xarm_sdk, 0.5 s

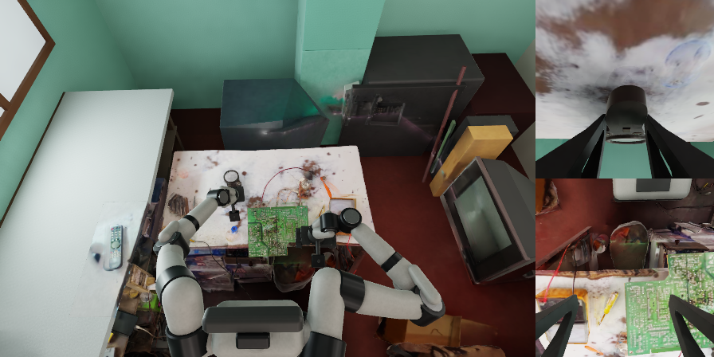R 313 -180 160, 2 1 -100, 2 100 1, 89. L 594 141 31, 51 7 -86, -13 99 0, 37. Camera -83 -45 1239, 53 2 -85, 0 -100 -3
right.set_servo_cartesian([312.8, -180.1, 160.2, 179.4, 0.9, 179.0])
right.set_gripper_position(840)
left.set_servo_cartesian([594.2, 140.7, 30.7, 179.9, 31.1, -172.8])
left.set_gripper_position(349)

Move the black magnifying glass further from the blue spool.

left.set_servo_cartesian([591.2, 140.6, 18.2, 179.9, 30.9, -170.0])
left.set_gripper_position(0)
